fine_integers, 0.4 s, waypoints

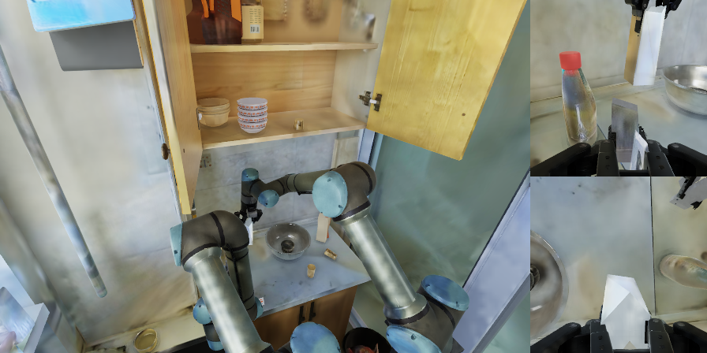R 695 169 222, 12 4 -99, 10 99 5, 34. L 555 302 118, 81 -46 -36, -49 -87 1, 23. Camera -269 436 1055, 82 -31 -49, -35 -94 0
69516,16863,22228,1566,30167,739,3447,55472,30237,11790,22975,-6004,15698,2281

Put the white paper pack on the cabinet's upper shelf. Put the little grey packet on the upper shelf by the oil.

66568,15488,27804,3738,29390,2741,0,55462,30135,12162,23002,-5972,15756,0
